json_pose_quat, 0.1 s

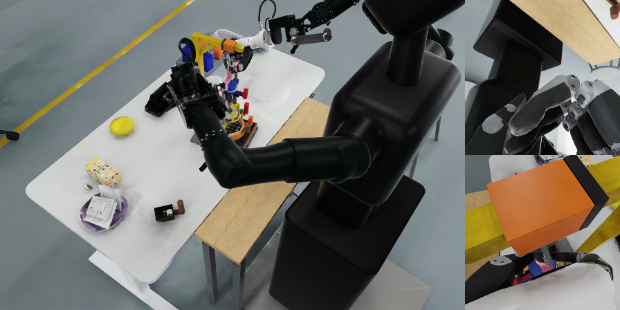R 499 11 326, 9 68 -73, 99 -14 -1, 19, tips -15 124 191, -16 171 200, -26 128 150, -48 134 143, -69 139 137. L 374 160 361, -59 -47 -66, 71 -70 -13, 38, tips 58 126 193, 60 186 202, 60 135 146, 80 139 136, 101 145 128. Camera -145 775 1143, 40 -48 -78, -77 -64 0
{"right": {"position": [0.499, 0.011, 0.326], "rotation": [0.244, -0.703, -0.609, -0.274], "gripper": 0.019, "thumb": [-0.015, 0.124, 0.191], "index": [-0.016, 0.171, 0.200], "middle": [-0.026, 0.128, 0.150], "ring": [-0.048, 0.134, 0.143], "little": [-0.069, 0.139, 0.137]}, "left": {"position": [0.374, 0.160, 0.361], "rotation": [0.100, 0.830, 0.377, -0.398], "gripper": 0.038, "thumb": [0.058, 0.126, 0.193], "index": [0.060, 0.186, 0.202], "middle": [0.060, 0.135, 0.146], "ring": [0.080, 0.139, 0.136], "little": [0.101, 0.145, 0.128]}}

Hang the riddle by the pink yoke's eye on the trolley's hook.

{"right": {"position": [0.497, 0.009, 0.320], "rotation": [0.245, -0.705, -0.608, -0.271], "gripper": 0.000}, "left": {"position": [0.373, 0.160, 0.361], "gripper": 0.041, "thumb": [0.058, 0.127, 0.193]}}
